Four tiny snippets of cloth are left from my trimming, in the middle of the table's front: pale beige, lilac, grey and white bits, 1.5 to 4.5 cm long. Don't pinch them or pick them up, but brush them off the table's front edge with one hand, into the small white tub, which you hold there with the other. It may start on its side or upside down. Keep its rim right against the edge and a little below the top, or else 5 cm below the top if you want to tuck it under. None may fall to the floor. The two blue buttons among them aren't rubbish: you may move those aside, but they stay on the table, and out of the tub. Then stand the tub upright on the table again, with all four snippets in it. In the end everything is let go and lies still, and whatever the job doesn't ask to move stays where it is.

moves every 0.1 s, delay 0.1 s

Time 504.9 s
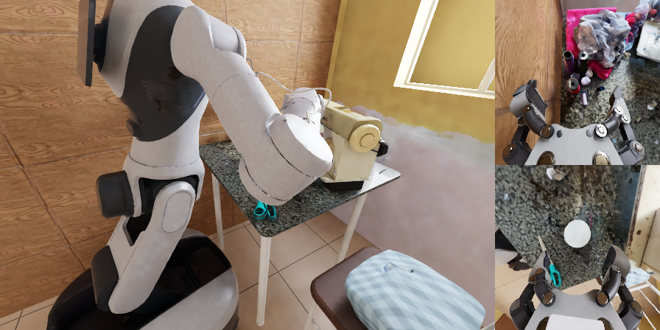C529 R538594417498592539600499508100e514537317 L499572534572558537547498412121e394566468

R501506501497498500500
R500506501
R500506502498499500500e509496504
R499506501498499501500e511495504
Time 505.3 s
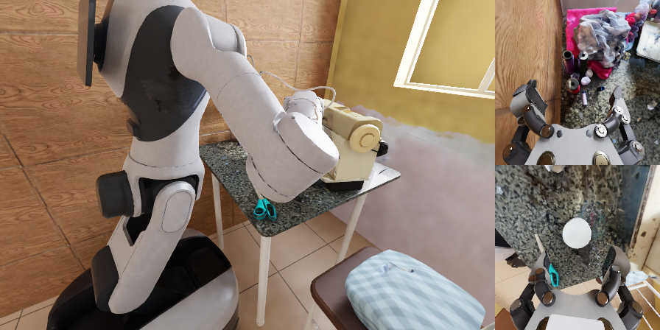C529 R537597417497593536600500510100e517536319 L499572534572558537547498412121e394566468

R502504501498498500500
R501502501
hold
hold
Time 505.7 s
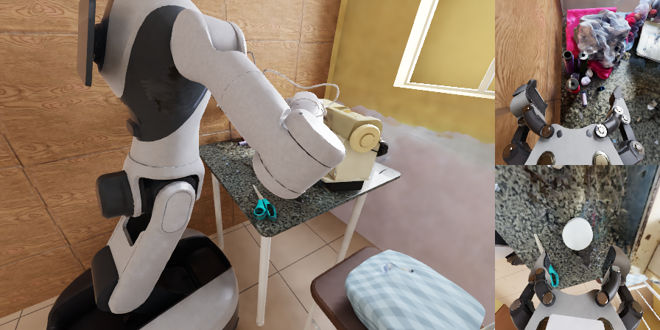C529 R537598417496594534599500511100e519536321 L499572534572558537547498412121e394566468

hold
R499514505
R498528511
R495524511
R496522511501501501494
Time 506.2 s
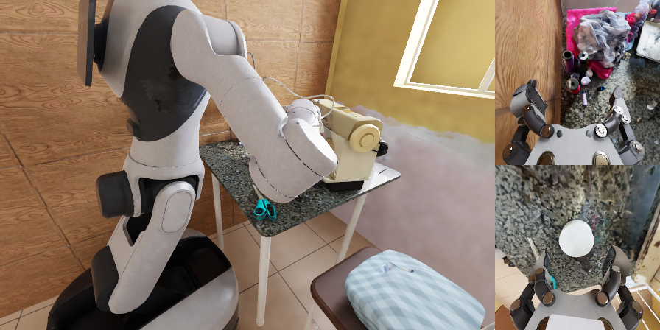C529 R537605419496594533599500512100e518540323 L499572534572558537547498412121e394566468

R498527512501500500494
R497519508500500501488e499509508
R498505504500500501488
R501499501501500500488
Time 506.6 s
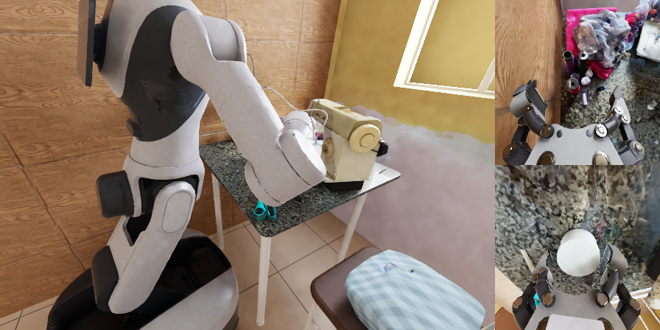C529 R536613423496594533599500511089e516545327 L499572534572558537547498412121e394566468

R500500500501500500488
R500500499500500500488
R500500500500500500488
R500500500500500500488
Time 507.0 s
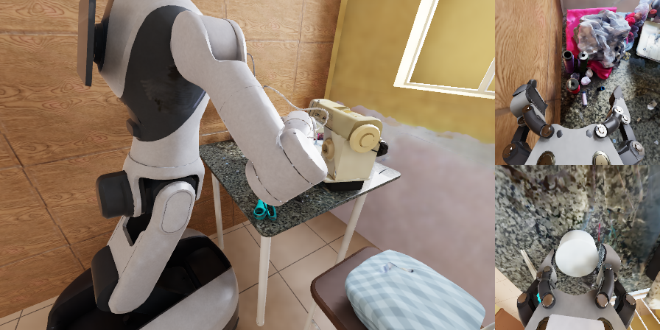C529 R537613423496594534599500511074e516545326 L499572534572558537547498412121e394566468

R500500500500500500494
R500500500500500500494
R500493500500500500494 L495500492495500495500
R500486500500500500504 L490500484489500491500
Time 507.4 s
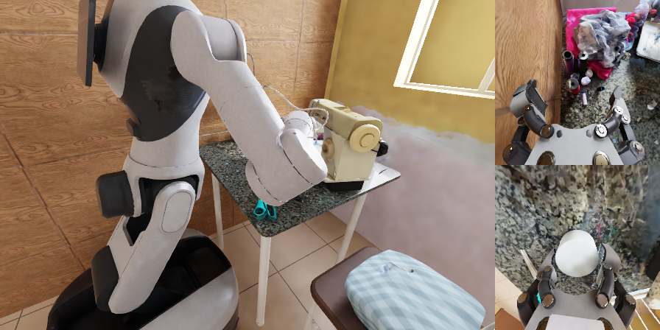C529 R536613423496594534599500512073e517544326 L499572533573557537547496412121e394566467

R496476507506499501500 L486502483488499491500
R490471514512497502500 L487501485490498492500
R488476511511497502500 L490502488492499494500
R486479512511497502500 L490502487492500493495
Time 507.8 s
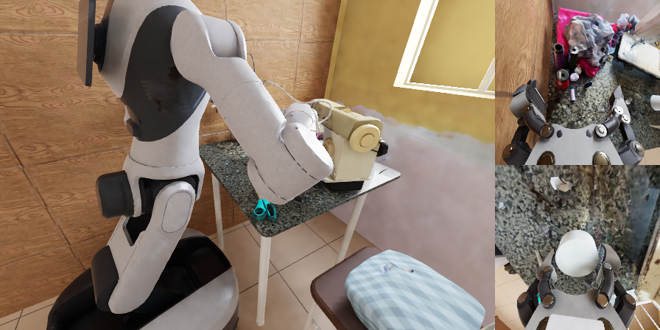C529 R534603427493590544599501514073e517541324 L495572527580553529546477414121e389565458

R482478517513496503500 L488501486490499492495
R485483514510497502500 L489502489492499494500
R484486515512497503500 L489501487491499493500
R480485520516496504500 L488501483488499490500
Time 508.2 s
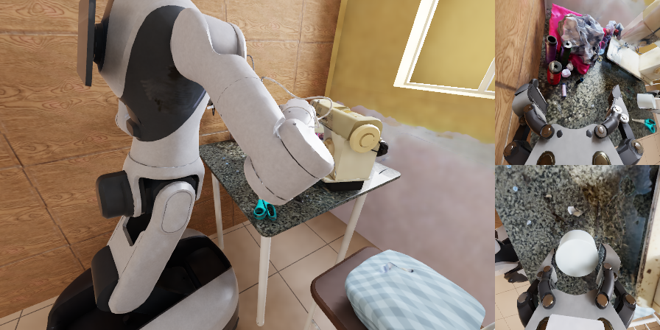C529 R528595433488581558598501519073e515539321 L491572521585547522543461418117e386563451

R477488522516495504500 L485502482488499490500
R475489523517495504500 L485503482488499490500
R484494514510498503500 L490502489492499495500
R484495514509498503500 L490503489492499495495
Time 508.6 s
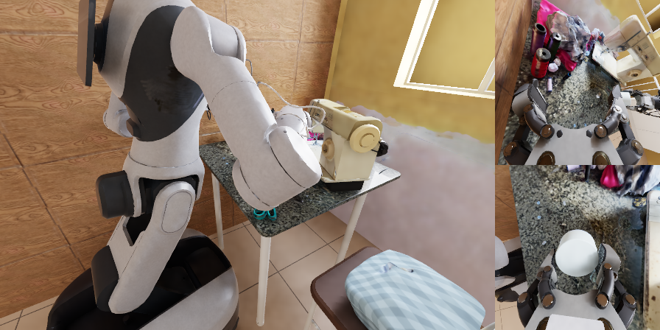C529 R520589442480565574597500526073e511542320 L486572514591538516536443426117e382559441

R480490522515496503500 L489500484489499491495
R484494514510498503500e485514505 L490504490492499495500
R484495514510498504500e484515506 L490504490492499495500e486490492
R479490522515496504500 L489500484489499491500e482486489
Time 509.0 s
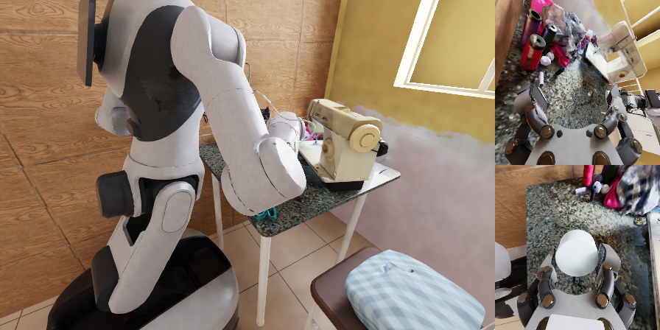C529 R513586449475552582596499530073e506547321 L483571509594530513531431434112e379556436

R485494515510498503500 L490505487493500495500
R485493516510498503500 L490504488493500495500
R480489522515496504500 L489501484489499491500
R485493515510497503500 L491504489492499495500
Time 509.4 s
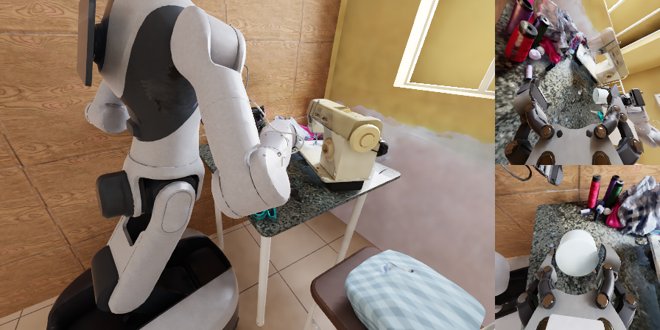C529 R508583455471538588594497533073e502551324 L480571505597522510524422442112e375552433

R486493516510498503500 L490504489492499495494e486489496
R480488522516496503500 L488500484489499491494e483486495
R484493516510497503500 L491505487492500495500
R485493516510498503500 L492504487492500495500
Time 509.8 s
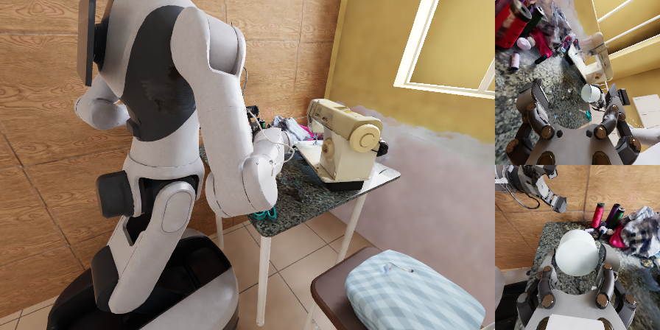C529 R499579463464518592592494538073e498558330 L475571499599512509515412455107e370547429

R480488522515496504500e499512519 L489500483489500491500
R485493515510497504500e504507514 L491504488492500495500
R487493516510497502500 L491504488492500495500
R480489521515496503500 L489500483489499491500e488488498
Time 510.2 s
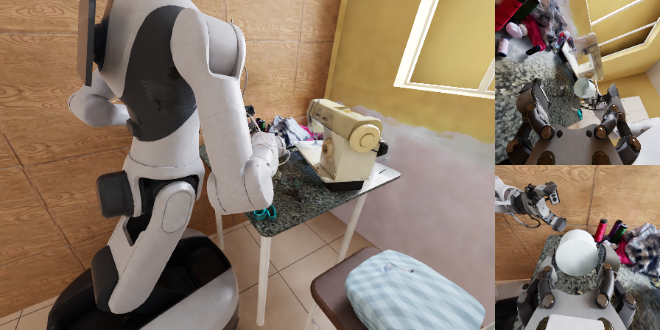C529 R493576470460502592591491540073e497561336 L472571494600503508506406465107e367543427

R485493516510497503500 L492504488492500495500e489491500
R487494515509498502500 L493504488493501496495
R486491516511498502500 L492500488492500493495
R484491517511497503500 L491503487492500494500
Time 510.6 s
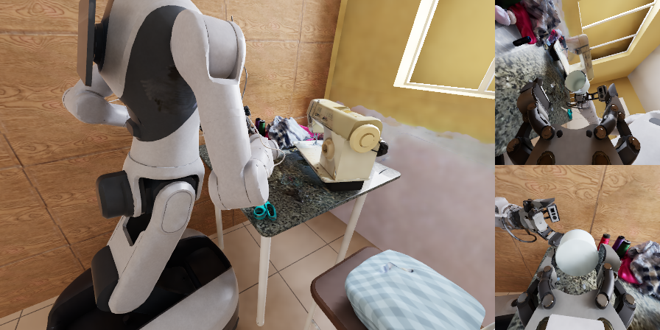C529 R487572476456486589590487542073e496565344 L468571489599494509496403477105e364540426

R492495511506498502500 L495503492495500497500
R494496509505499501500 L496502493496500498500
R493495508506499501500 L495501493496500497500
R492495509505498501500 L495502493496500497500
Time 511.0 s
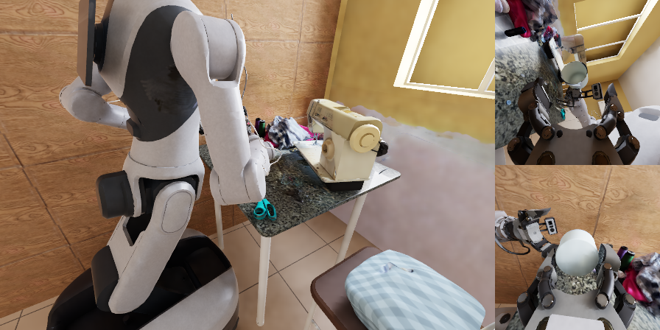C529 R484570480454477586589485543073e495567350 L466571486599489510491402483103e363538425

R493496507505499501500 L496502494496500498500
R495496506504499501500 L497501495497500498500
R495498505503499501500 L498501496498500498500
R495497505504499501500 L498501496498500498500
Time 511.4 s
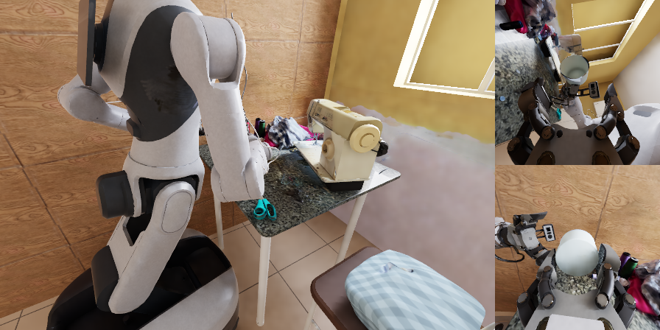C529 R481569482453471583588483544073e495569354 L465571484598486511487402488103e362537425

R495497505503499501500 L497501495497500499500
R496497505503499501500 L497501496497500499500
R498497503 L498501497
R499499502 L499501498
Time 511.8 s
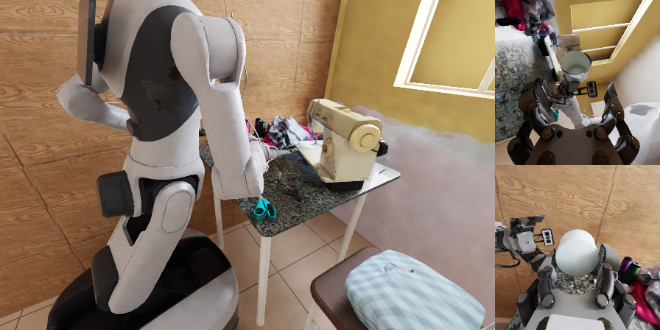C529 R479568484452466581588482544073e495569357 L464571483598484512484402491103e362537425

hold
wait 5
L515499501
L529498502501501501500
L528494503
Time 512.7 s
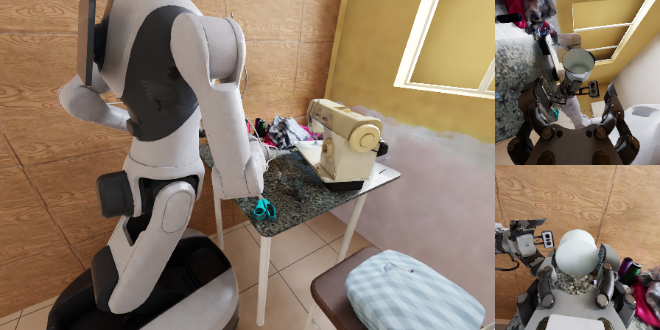C529 R479568485452466581588482544073e495569358 L467572482598485511486401492103e363538425

L523493504501500499494
L520495503501499499494
L518494503
L515495503e500507508
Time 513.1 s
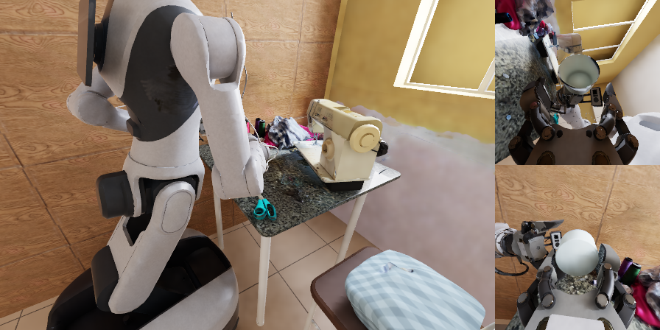C529 R479568485452466581588482544073e495569358 L476571483598485511486401491098e368542424

L510496503e495505511
L508497500
L508498501
L508497502
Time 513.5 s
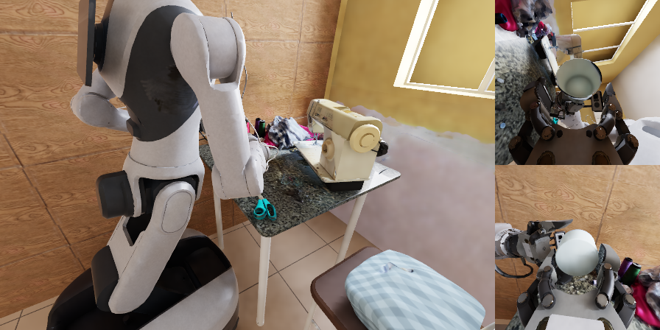C529 R479568485452466581588482544073e495569358 L480570483598484511485402491098e368544427

L508497502
L508497502e499504506
L508497502e498504507
L506498500
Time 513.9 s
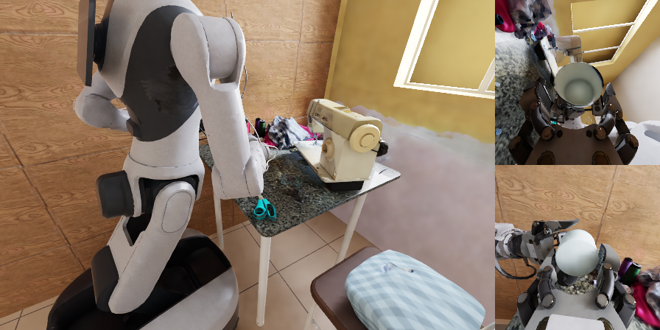C529 R479568485452466581588482544073e495569358 L482569484598484511485402491098e369545428

L503498501500500500494
L501499501500500500494
L501499501500500500488
L501499501500500500488
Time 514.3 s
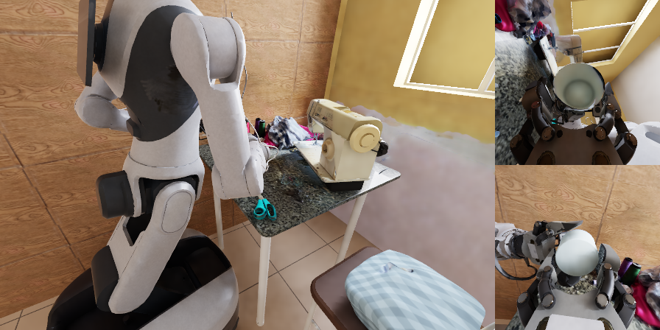C529 R479568485452466581588482544073e495569358 L483569484598484511485401491091e369546428

L501499501500500500488
L501498501500500500488
L500499501500500500488
L500500500500500500488
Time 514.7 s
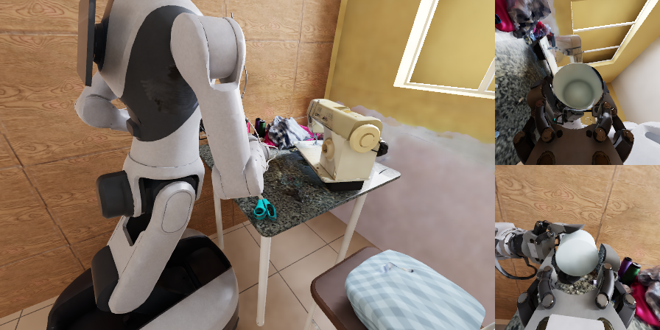C529 R479568485452466581588482544073e495569358 L483569484598484511485401491079e369546428

L500500500500500500494
L500500500500500500494
L500500500500500500494
L500500500500500500504
